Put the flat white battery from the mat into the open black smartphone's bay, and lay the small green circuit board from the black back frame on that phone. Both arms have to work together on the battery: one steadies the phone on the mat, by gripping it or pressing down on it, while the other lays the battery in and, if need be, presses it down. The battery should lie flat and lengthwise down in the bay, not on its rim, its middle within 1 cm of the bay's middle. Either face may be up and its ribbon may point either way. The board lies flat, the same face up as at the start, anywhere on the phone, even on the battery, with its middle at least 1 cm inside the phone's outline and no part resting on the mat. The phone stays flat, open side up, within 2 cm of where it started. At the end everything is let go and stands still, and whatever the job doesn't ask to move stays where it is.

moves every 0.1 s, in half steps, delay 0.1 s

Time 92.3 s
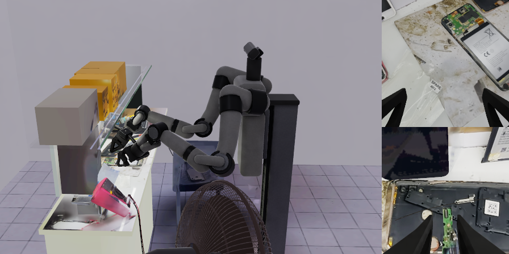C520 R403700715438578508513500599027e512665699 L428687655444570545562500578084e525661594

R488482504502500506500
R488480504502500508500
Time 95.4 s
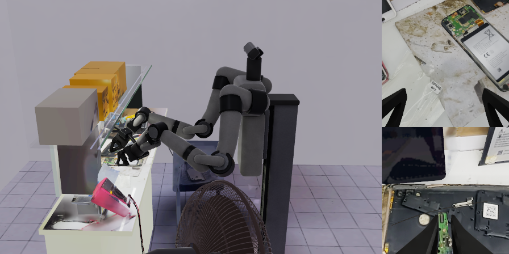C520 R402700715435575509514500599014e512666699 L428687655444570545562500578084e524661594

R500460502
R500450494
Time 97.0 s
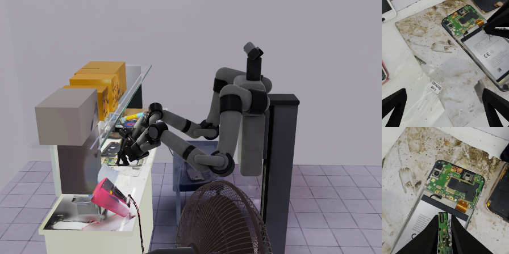C520 R418694686442577474460501592014e520673717 L428687655444570545562500578084e525661594

R506488478500488504490
R502494482498492504490
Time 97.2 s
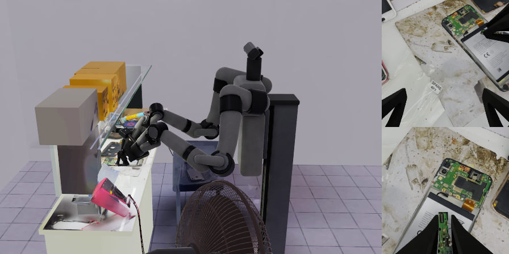C520 R419694684443577472456500590014e521673719 L428687655444570545562500578084e525661594

R500498488
R502504488e502498508
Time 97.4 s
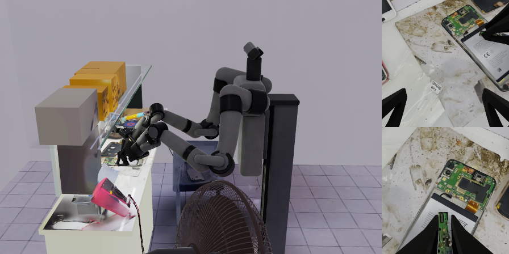C520 R419694684442576471455500589014e521673719 L428687655444570545562500578084e525661594

R504508488e502500508
R502512492
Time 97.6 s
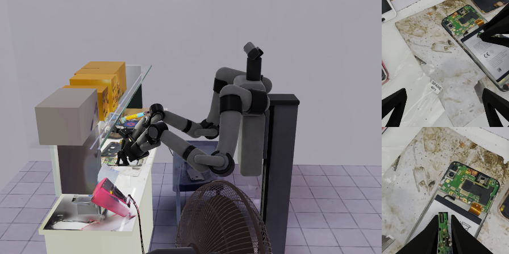C520 R419695683442576469454501589014e521674720 L428687655444570545562500578084e525661594

R500504492
R500500492
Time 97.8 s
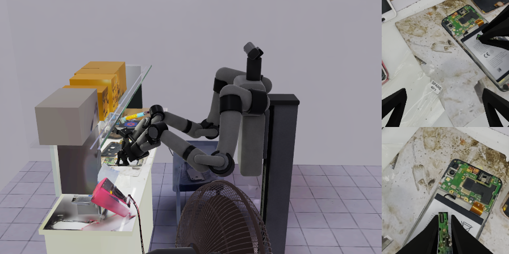C520 R419696683442576469454501589014e521674720 L428687655444570545562500578084e525661594

R500494492
R500494492
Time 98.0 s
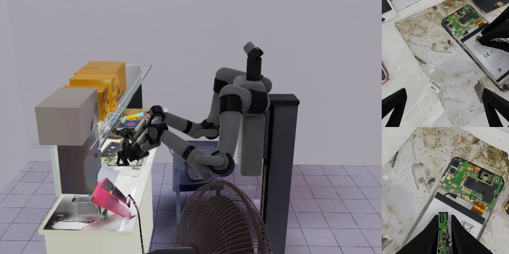C520 R420696682443576469454501589014e522674720 L428687655444570545562500578084e525661594

R500492492
R500492492
R498494496
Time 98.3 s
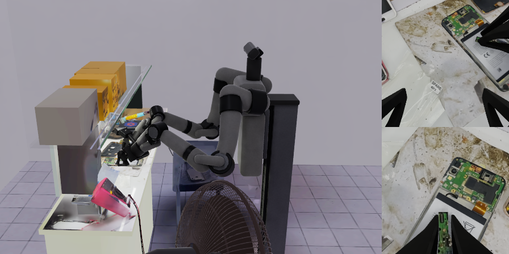C520 R420696682443576469454501589014e522674720 L428687655444570545562500578084e525661594

R498494498
R500496500
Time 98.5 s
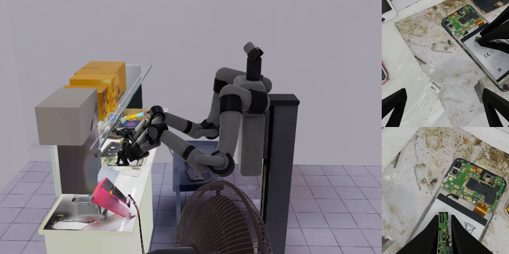C520 R420696682442576469454501589014e522674720 L428687655444570545562500578084e525661594

hold
hold
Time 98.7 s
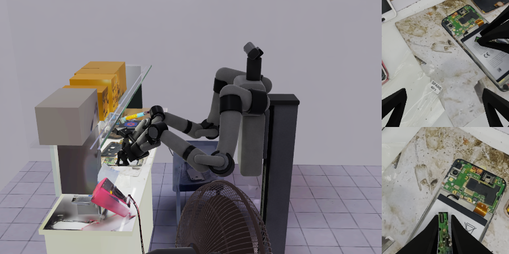C520 R420696682442575469453501589014e522674720 L428687655444570545562500578084e525661594

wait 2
R500504500
R500510500
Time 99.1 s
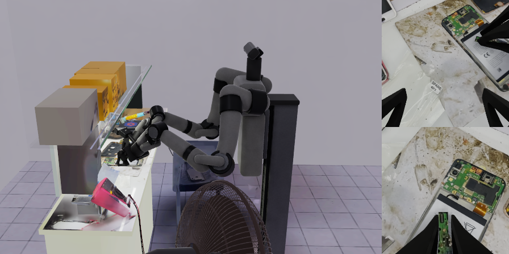C520 R419696682442575469453501588014e522674720 L428687655444570545562500578084e525661594

R500514500
R502512500
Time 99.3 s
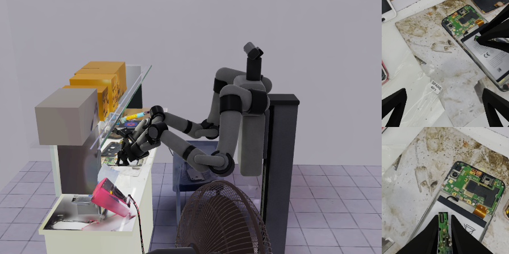C520 R419696681441575469453500588014e522674720 L428687655444570545562500578084e525661594

R502508500
hold
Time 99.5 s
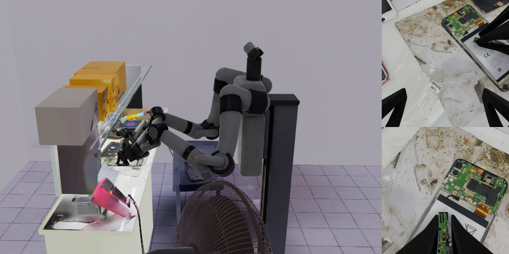C520 R419697682442575469453501588014e522674720 L428687655444570545562500578084e525661594

hold
hold
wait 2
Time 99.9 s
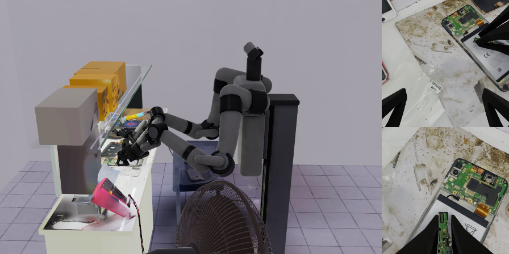C520 R419697682442575469453501588014e522674720 L428687655444570545562500578084e525661594

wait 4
R500498500500500500514
R500498500500500500509
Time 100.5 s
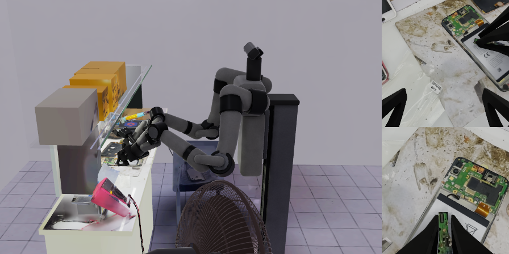C520 R419698682442575469453501588014e522674720 L428687655444570545562500578084e525661594

R500498500500500500507
hold
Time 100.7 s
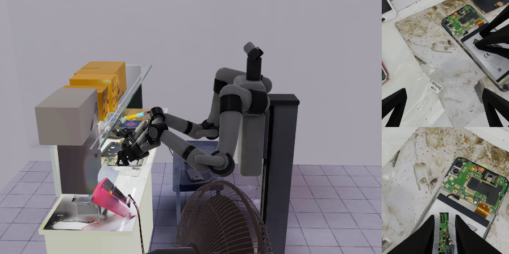C520 R419698682442575469453501588023e522674720 L428687655444570545562500578084e525661594

hold
hold
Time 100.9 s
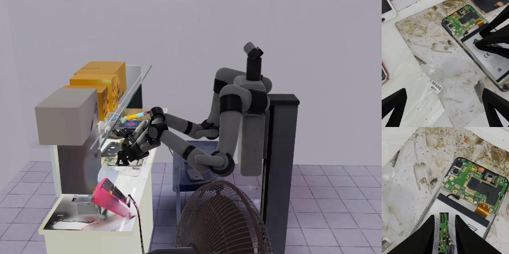C520 R419698682442575469453501588023e522674720 L428687655444570545562500578084e525661594

R502474508500498500510
R504450516500498500510
R507446540498492504520
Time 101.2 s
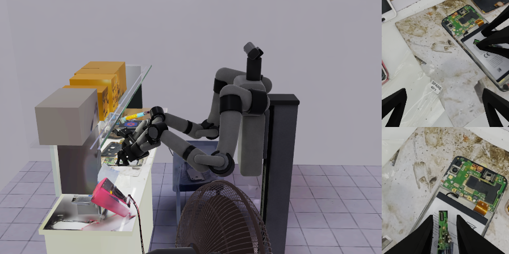C520 R420696682442576469453500588028e522674721 L428687655444570545562500578084e525661594

R509456556496488506515
R512476576498490504509
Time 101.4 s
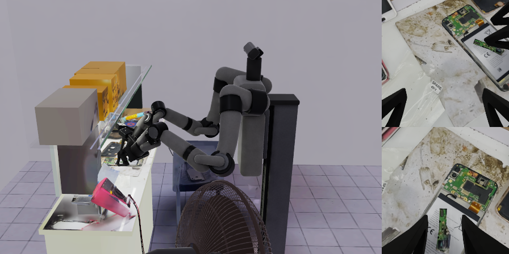C520 R421690685442574465449501586041e521673725 L428687655444570545562500578084e525661594

R509486552500492504500
R509484536498492504515
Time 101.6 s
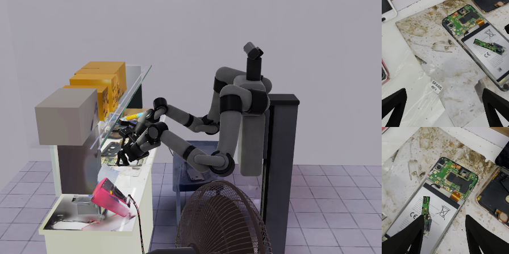C520 R422688693442573464448500585045e523672732 L428687655444570545562500578084e525661594

R509484532496492502515
R507486536498494502509
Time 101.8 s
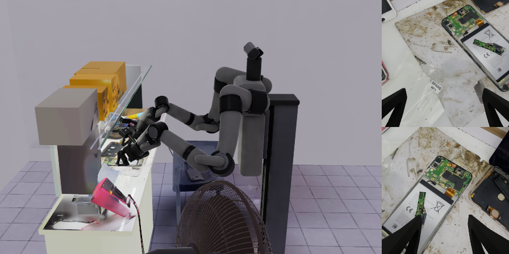C520 R422687695442572462445500584055e524672736 L428687655444570545562500578084e524661594

R507490530500494502500
R506492520498494502500
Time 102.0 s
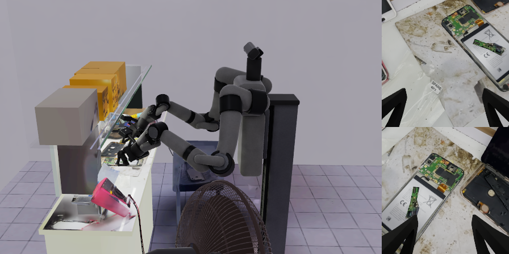C520 R423685699442572461444500583059e525671739 L428687655444570545562500578084e525661594

R504492518
R506494514498496502500
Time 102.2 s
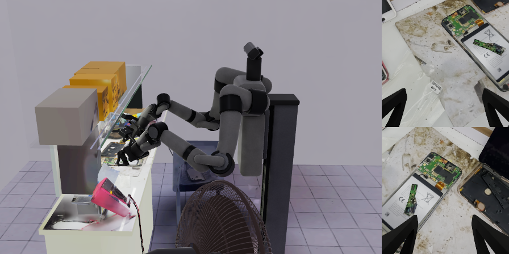C520 R423685701442571460443500582059e526671741 L428687655444570545562500578084e525661594

R506492510e507490526
R504494514e507488526
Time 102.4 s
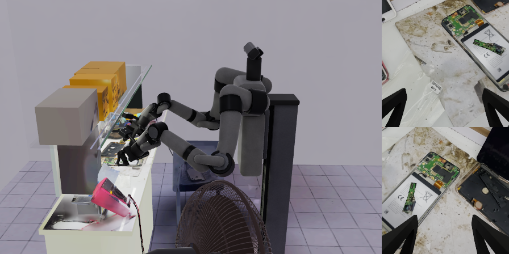C520 R424684702442570458442500581059e527670742 L428687655444570545562500578084e525661594

R502492520500498502500
R498490514
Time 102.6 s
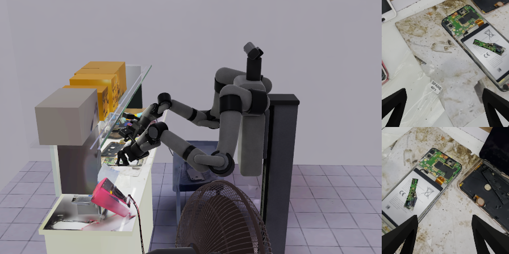C520 R425685703443570458441501581059e528670745 L428687655444570545562500578084e525661594

R500494506
R502496496
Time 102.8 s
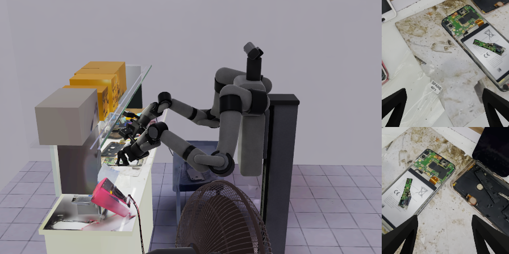C520 R424684705442570458442500581059e528669746 L428687655444570545562500578084e525661594

R502494496
R502494496
R502496496
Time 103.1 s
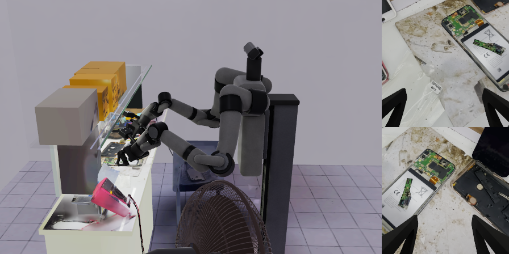C520 R424684705442570458441500581059e528669746 L428687655444570545562500578084e524661594

hold
hold
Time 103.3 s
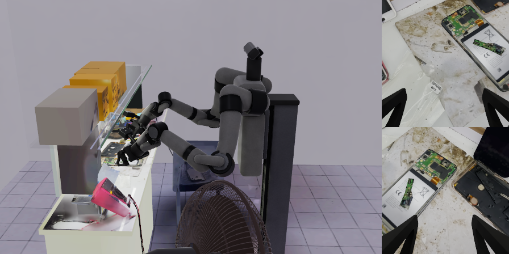C520 R424684705442570458441500581059e528669746 L428687655444570545562500578084e524661594

hold
hold
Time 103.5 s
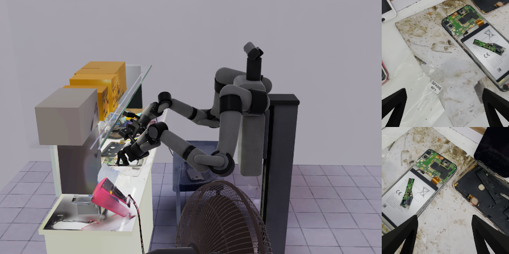C520 R424684705442570457441500581059e528669746 L428687655444570545562500578084e524661594

hold
hold
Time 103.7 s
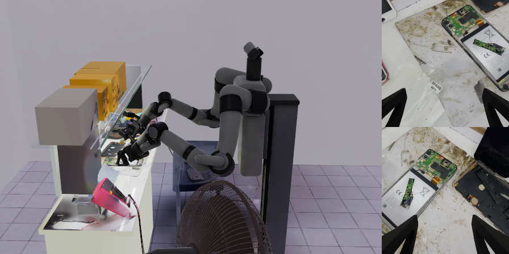C520 R424684705442570457441500581059e528669746 L428687655444570545562500578084e524661594

hold
hold
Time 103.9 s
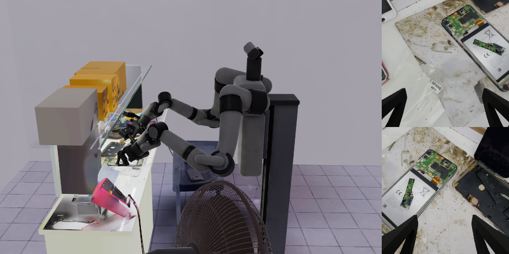C520 R424684705442570457441500581059e528669746 L428687655444570545562500578084e524661594

hold
hold
